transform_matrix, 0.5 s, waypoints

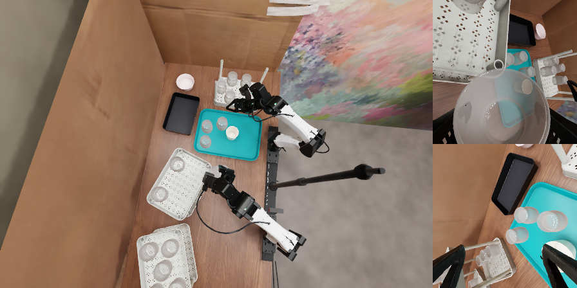R 280 -361 286, 80 -1 -60, -57 -35 -75, 82. L 318 -7 333, 39 -59 -70, -24 -80 54, 71. Camera 314 125 1310, 3 -27 -96, -99 -11 0
right matrix: 0.203 -0.569 0.797 0.280 -0.937 -0.348 -0.010 -0.361 0.283 -0.745 -0.604 0.286; gripper: 0.082
left matrix: 0.886 -0.243 0.394 0.318 0.043 -0.804 -0.593 -0.007 0.461 0.543 -0.702 0.333; gripper: 0.071

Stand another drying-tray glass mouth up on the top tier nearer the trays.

right matrix: 0.245 -0.707 0.664 0.271 -0.924 -0.378 -0.062 -0.423 0.295 -0.598 -0.745 0.264
left matrix: 0.787 -0.310 0.534 0.327 0.032 -0.843 -0.537 0.025 0.617 0.439 -0.653 0.354; gripper: 0.052
